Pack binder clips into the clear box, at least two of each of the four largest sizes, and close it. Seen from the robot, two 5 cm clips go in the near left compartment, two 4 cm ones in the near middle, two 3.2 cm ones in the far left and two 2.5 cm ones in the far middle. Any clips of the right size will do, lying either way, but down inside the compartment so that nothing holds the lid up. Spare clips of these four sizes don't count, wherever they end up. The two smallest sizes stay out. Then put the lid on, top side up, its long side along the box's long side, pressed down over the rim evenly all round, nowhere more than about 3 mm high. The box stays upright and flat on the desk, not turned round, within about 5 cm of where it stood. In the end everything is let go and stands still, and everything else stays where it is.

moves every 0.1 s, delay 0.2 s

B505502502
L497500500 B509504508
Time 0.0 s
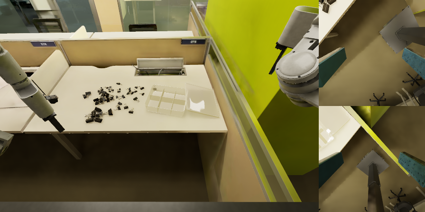C548 R605578351504600503570499428094e569545315 L400621339505600496574494433094e363586306 E500547

L497500500 B513506512
B516508513
B517509515
B517509515
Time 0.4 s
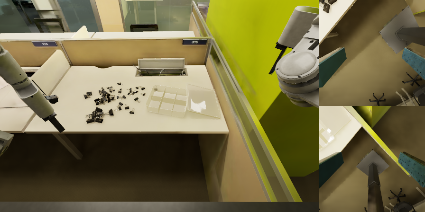C547 R604578351504600503570499429094e568544315 L398620339505600496575494434094e362585305 E500547

B517509516
B517509516
B516509516
B516509516
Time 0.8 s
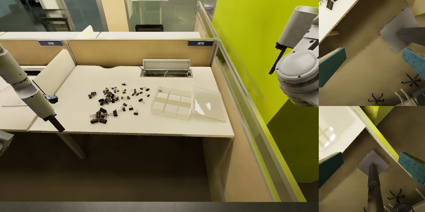C547 R601576351504600503570499429094e565543315 L395619338505600496575494434094e359583305 E500547

B516509516
B517509516
B517509516
B517509516
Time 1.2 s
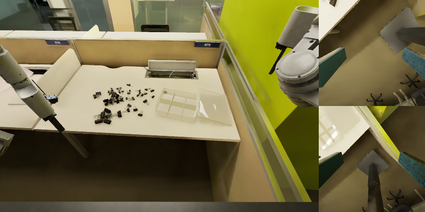C547 R603575352504600503570499429094e567542315 L397617339505600496575494434094e361582305 E500547

B517509515
B517509515
B517509515
B517509516
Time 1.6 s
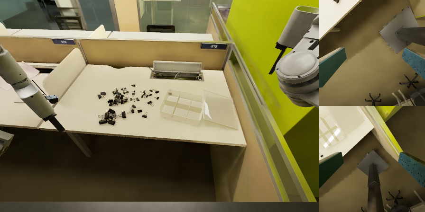C548 R603578351504600503570499429094e568545314 L398620338505600496575494434094e361585304 E500547

B517509516
B516509516
B516509516
B516508516
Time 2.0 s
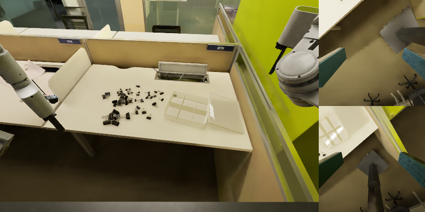C547 R603578351504600503570499429094e568544314 L398620338505600496575494434094e362585304 E500547

B517508516
B517508516
B517509516
B517509516
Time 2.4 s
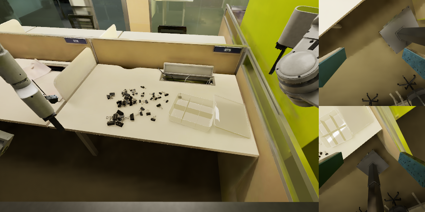C548 R598578349504600503570499429094e563545313 L393621337505600496574494434094e356585304 E500547

B517509515
B517509516
B517509516
B517509516
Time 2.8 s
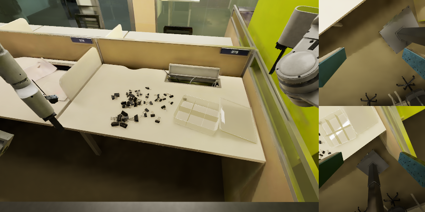C548 R604579349504600503570499429094e568546313 L398622337505600496574494434094e362586304 E500547

B517509516
B517509516
B517509515
B516509515
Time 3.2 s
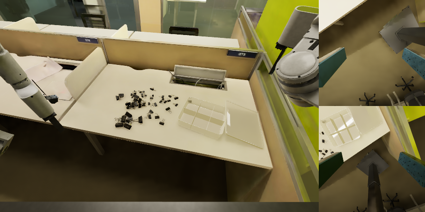C548 R605577348504600503570499428094e569544312 L399619337505600496574494433094e363584304 E500547

B516509516
B516508516
B517508516
B517508516
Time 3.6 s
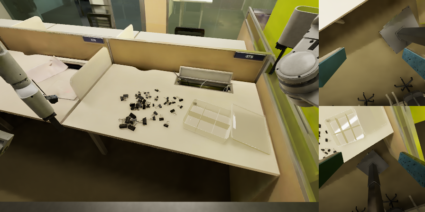C547 R603577351504600503570499429094e568543315 L397619338505600496575494434094e361584304 E500547

B517509516
B517509516
B517509515
B517509515
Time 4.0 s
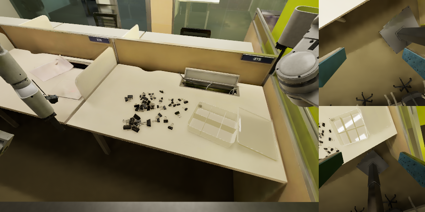C548 R603578350504600503570499429094e568544313 L398620337505600496575494434094e362585303 E500547

B517509515
B517509516
B517508516
B517508516
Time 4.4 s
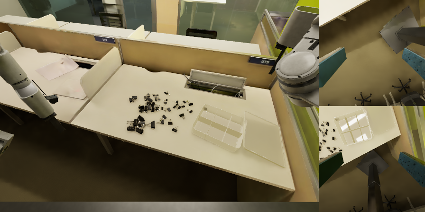C547 R600578350504600503570499428094e565544313 L395620338505600496574494433094e358585305 E500547

B517508516
B517509516
B517509516
B517509516
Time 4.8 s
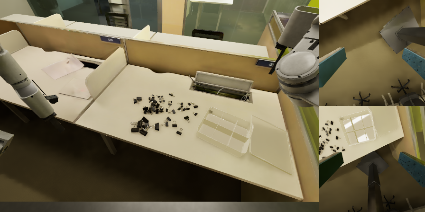C547 R605578354504600503571499429094e570545317 L399620340505600496575494434094e363585306 E500547

B517509516
B517509516
B517509516
B517508516
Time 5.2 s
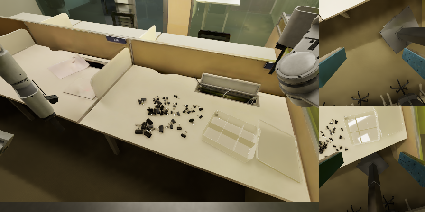C548 R606574349504600503570499429094e571540312 L401616335505600496575494434094e365581302 E500547

B517508516
B517508515
B517509516
B517509516
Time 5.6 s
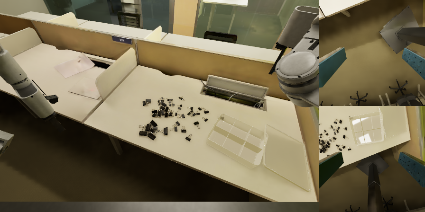C548 R606579350504600503570499429094e571545313 L401621337505600496575494434094e364586303 E500547

B517509516
B517509516
B517508516
B517508516
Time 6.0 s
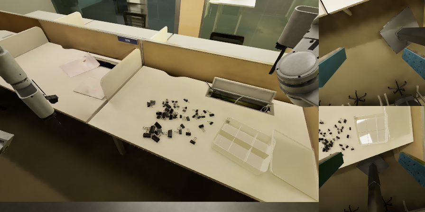C548 R605573349504600503570499429094e570540313 L400616336505600496575494434094e363581303 E500547

B516508515
B516509515
B517509516
B517509516
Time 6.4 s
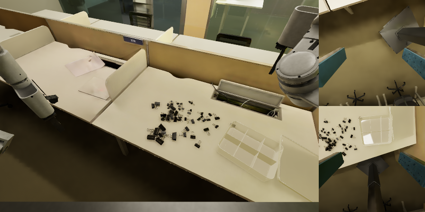C547 R603577351504600503570499429094e567543315 L397619339505600496574494434094e361584306 E500547

B517508516
B517508516
B517508516
B517509516
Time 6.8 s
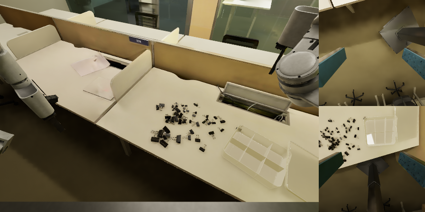C547 R603578350504600503571499429094e568545314 L398620336505600496575494434094e362585303 E500547

B517509516
B517509516
B517508516
B517508515
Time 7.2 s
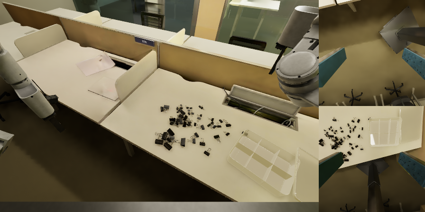C548 R603579351504600503571499429094e568545314 L398621337505600496575494434094e361586303 E500547

B517508515
B517508515
B517509516
B517509516
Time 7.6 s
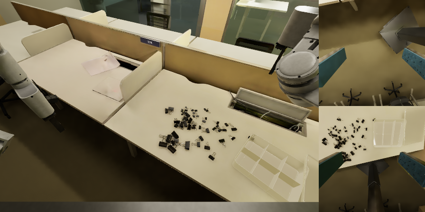C548 R602578352504600503571499430094e567544315 L397620336505600496576494435094e361585302 E500547

B517509516
B517508516
B517508516
B517508516
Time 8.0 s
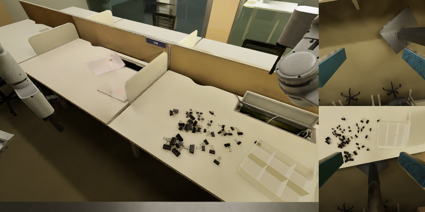C547 R605575348504600503571499430094e571541311 L400617333505600496576494435094e364582299 E500547

B517508516
B517509515
B517509515
B517509515
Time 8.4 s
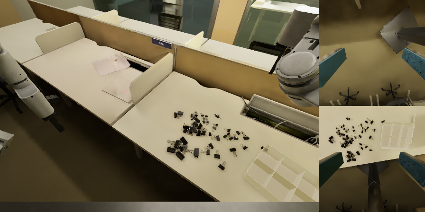C547 R602578352504600503570499429094e567544315 L397620339505600496575494434094e360585305 E500547

B517508516
B517508516
B517508516
B517508516
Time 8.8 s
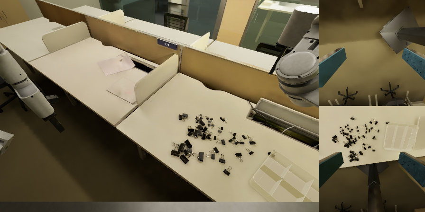C547 R602576350504600503570499429094e567542313 L397618338505600496574494434094e360583304 E500547

B517508516
B517508516
B517508516
B517508516
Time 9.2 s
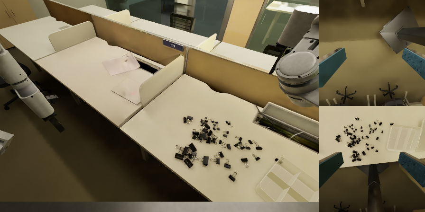C547 R607578350504600503569499428094e572544314 L402620340505600496574494433094e365585306 E500547

B517509516
B518509516
B518509516
B518508515
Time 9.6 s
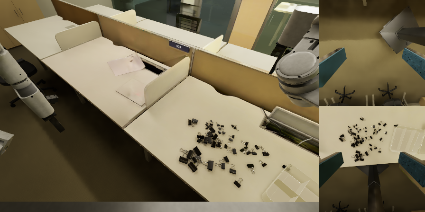C547 R603578353504600503571499429094e568545316 L398620339505600496575494434094e361585305 E500547

B517508515
B517508515
B517508516
B517508516
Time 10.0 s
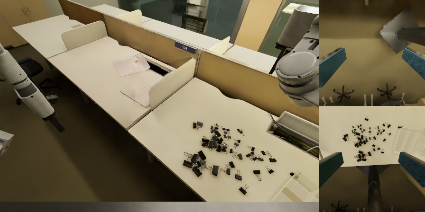C547 R603577350504600503570499429094e567544314 L397619337505600496575494434094e361584304 E500547

B517508516
B517508516
B517508516
B513506511
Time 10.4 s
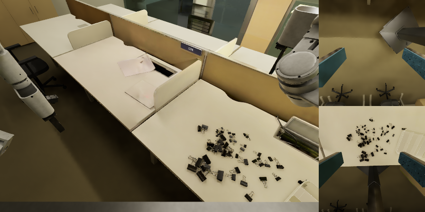C547 R604578351504600503570499429094e569545314 L399620338505600496575494434094e363585304 E500547

B508504507
hold
hold
hold
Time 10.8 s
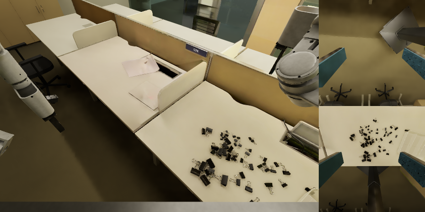C547 R600579348504600503570499428094e564545312 L394621337505600496574494433094e358586304 E500547

hold
E185527
E185527
E233509
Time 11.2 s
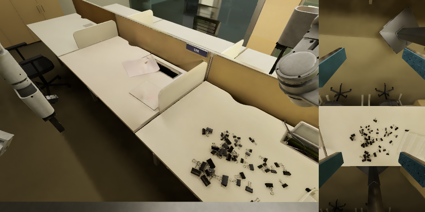C547 R600579348504600503570499428094e564545312 L395621337505600496574494433094e358586304 E493547

E303501
E374500
E447500
E489500
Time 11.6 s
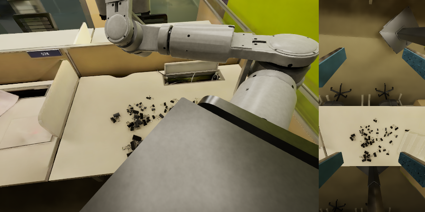C553 R470576386500600505599499512094e478542336 L354618216506600501598494518094e359583167 E446552

hold
hold
R499500502e500500501
R498502507501497500500e500503504
R496506514503494500500e500508507
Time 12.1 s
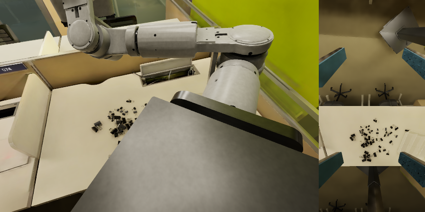C554 R442579374499600504596499530094e458546327 L359621187506600503593494536094e372586139 E437552

R493509520505492501500e500513511
R491512526506489501500e501517515
R491516531507486500500e502519519
R490518535508484499500e504523521
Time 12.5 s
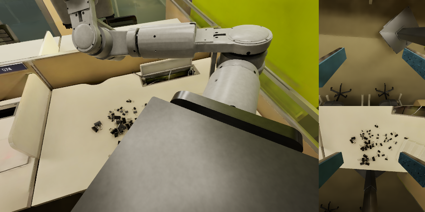C554 R439582381498600510592498539094e459549330 L359621187506600503593494536094e372586139 E437552

R489521538508482498500e506525524
R488525541509480497500e508528526
R488528542509478496500e511532527
R489531541509476495500e514534528
